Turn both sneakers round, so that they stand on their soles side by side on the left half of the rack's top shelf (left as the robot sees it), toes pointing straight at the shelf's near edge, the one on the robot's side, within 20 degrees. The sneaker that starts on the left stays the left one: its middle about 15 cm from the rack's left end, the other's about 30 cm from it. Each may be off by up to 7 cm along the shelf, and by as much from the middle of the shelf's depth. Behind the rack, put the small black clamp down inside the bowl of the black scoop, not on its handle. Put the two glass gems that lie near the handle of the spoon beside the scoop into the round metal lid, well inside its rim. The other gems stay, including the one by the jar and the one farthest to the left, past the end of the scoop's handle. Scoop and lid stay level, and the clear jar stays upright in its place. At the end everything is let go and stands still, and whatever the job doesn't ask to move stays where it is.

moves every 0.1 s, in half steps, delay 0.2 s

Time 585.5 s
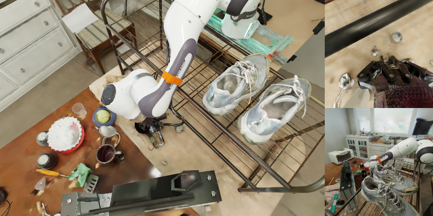C563 R500695328544589509520499402038e546575394

R499498504
R499498504
R499496502
hold
R500496500
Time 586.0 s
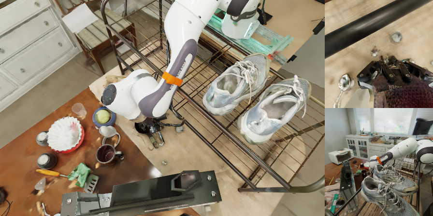C563 R500695329544589509519500402038e547575394

R500496500
R500496500
hold
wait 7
R502500501502500499462
R502500501500500500462
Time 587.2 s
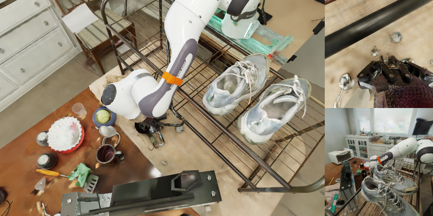C563 R500695328544589509519500402038e547575394

R502500501500500500465
R502500501500500500475
R500500500500500500483
R500500500500500500483
R506492500501500496483
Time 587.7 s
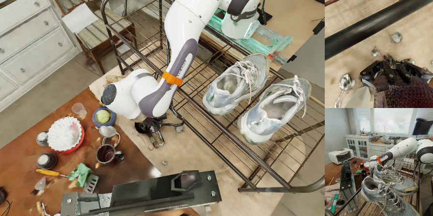C563 R500695329544589509519500402017e547575394

R513482500503500491490
R534468490505502482490
R551456476507502475490
R556460464507502473490
R554470457505500474490
R537490462502500480490
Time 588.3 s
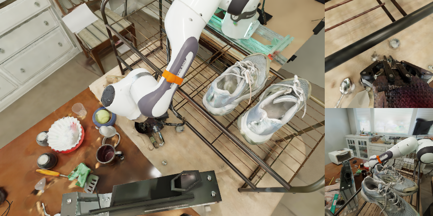C563 R506690328551585511520501402017e547575394

R520506471500502485490
R505514482500504492490
R497514490500506494490
R494510493501506496490
R494508493501504496490
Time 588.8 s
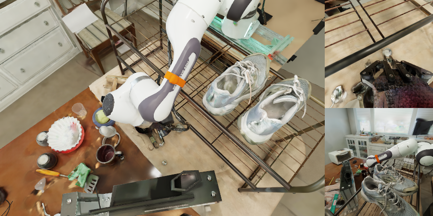C563 R513686323558580513522500402017e547580393

R494506493501504496490
R496508493
R491508492
R488502487
R486492481
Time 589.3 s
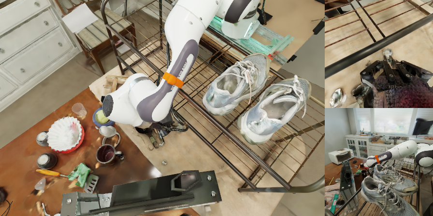C563 R514688324561578514520501402017e546582394

R485482479495500506490
R490480482
R495486491
R500492500
R503498503
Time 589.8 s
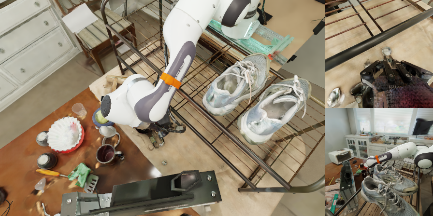C563 R512688322560579512519500402017e545586395

R504498505e501492498
R504498505
R502498506
R500498506e500492500
R497500505
R497502505
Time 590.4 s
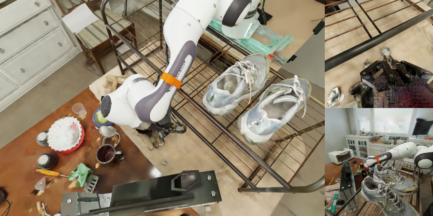C563 R513687322560579512519500402017e546586394

R497504503
R496504501e500506500
R498502501
hold
Re498510501
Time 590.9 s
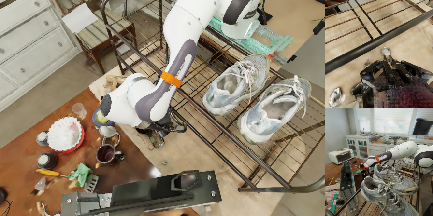C563 R513687323560579512519500402017e546584394

Re499512502
Re499512502
Re499512502
Re497512503
R514502504499496498490e503492497
R527504507e507478494
R530504508501496496490
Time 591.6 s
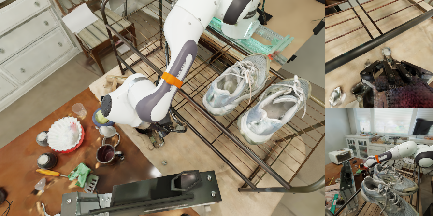C563 R513687323560579512519501402017e546584394

R534504509e510470493
R531502507501496496490
R527502507
R525502507
R523502506
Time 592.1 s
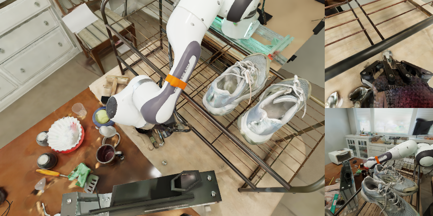C563 R517689324560578515522501403017e547581393

R518500505
R518500503499500496490
R520500502
R515500500
R512500498
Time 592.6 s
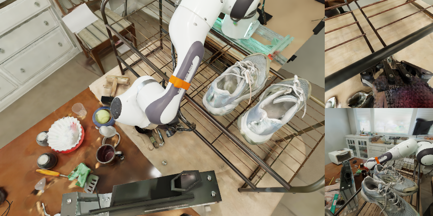C563 R520689325561578516524501403017e548578392

R509498495
R507498496
R505498494
R505498494
R505498494
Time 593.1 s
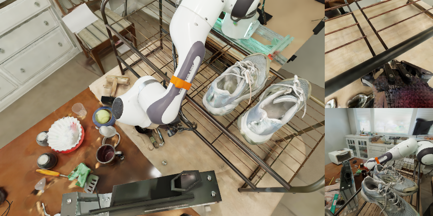C563 R521690326561578516524501403017e549577392

R505498494
R505498494
R503498495
hold
hold
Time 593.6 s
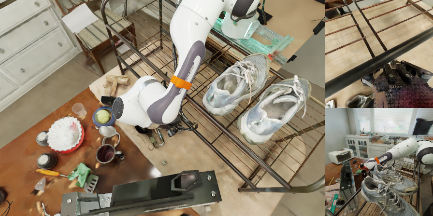C563 R522690326561578516524501403017e549576392

hold
hold
hold
R498500501500498500540
R498500501500498500540
R500500500500498500540
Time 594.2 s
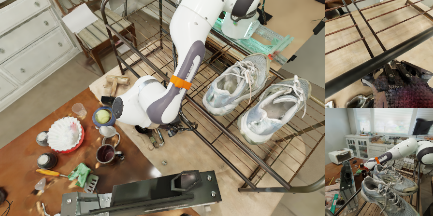C563 R522689325562577515523500403017e549576392

R500500500500500500540
R489496493501506498531
R481492487501514498521
R460484470501534498511
R443480457504552499500
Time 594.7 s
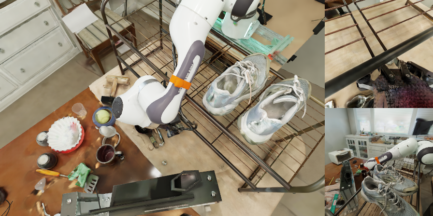C563 R522689325562577514523500403054e548576392

R427478445506566505500
R418480437505572511500
R418480429508574514500
R421474425510574514500
R426484426511576509500
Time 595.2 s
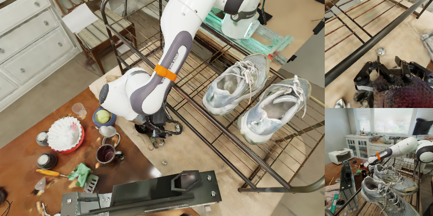C563 R510685317561579494490499400060e545576396

R427496430510576505500
R443526448507566502500
R458552465504558499500
R477560480502542499500
R491560490502528499500
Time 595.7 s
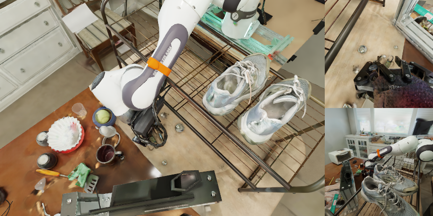C563 R496682304549582471449500414060e544575396

R500542494502518499500
R502524493501510498500
R503512491501508498500
R503508491501506498500
R502510491
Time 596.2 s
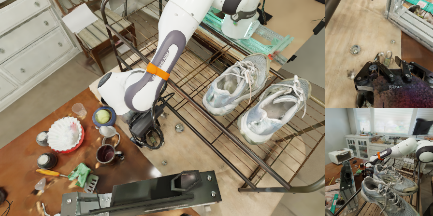C563 R494689304544582464438500422060e544576396

R502510493
R502510493
R500510494
R501508496
R498504494
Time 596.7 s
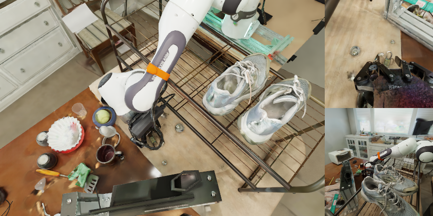C563 R494690303544582464436501423060e544577396

R496500495
R496498495
hold
hold
hold
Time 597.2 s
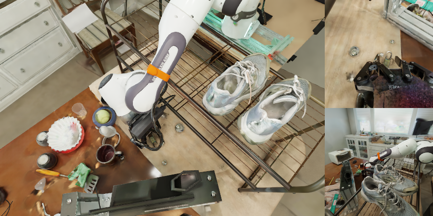C563 R494690302544582463435501424060e544578396

hold
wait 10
R504506493499508498500
R506510486499514498500
R506512484498516499500
R501518483498514501500
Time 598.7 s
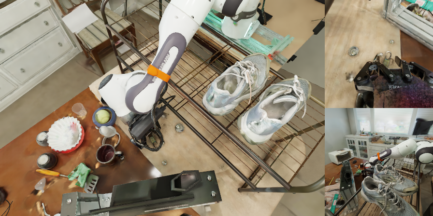C563 R494691302544582463435501424060e544578396

R500520485498514501500
R498520486496512501500
R495520485496512501500
R493518485496510501500
R493518485496506501500
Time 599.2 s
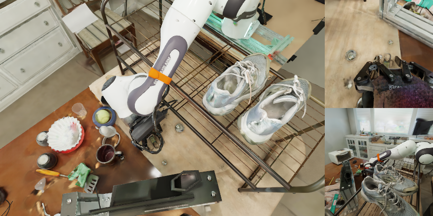C563 R495693300543581460430502429060e545579395

R492512486497506503500
R492510486497504503500
R492506486497504503500
R492504488496504501500
R492504488496504501500
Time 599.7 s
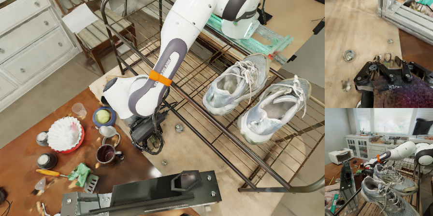C563 R495695300542581460429502430060e545581395

R495504489
R495504491
R496502493
R495500497
R496498499
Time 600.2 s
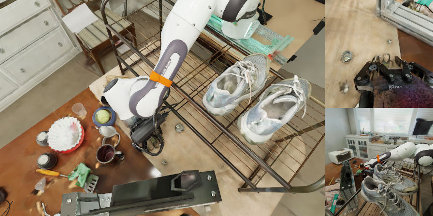C563 R494695298541581459428501430060e545582395

R496498501
hold
hold
hold
hold
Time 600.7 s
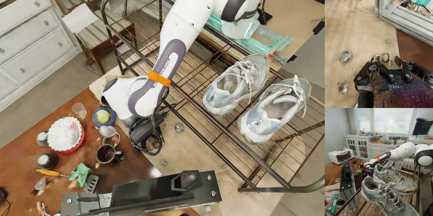C563 R494695298541581457427501431060e544583395

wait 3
R506500498
R508500493
R517500487
R523500479
R525500474
R527502471
R524502470
R524502470
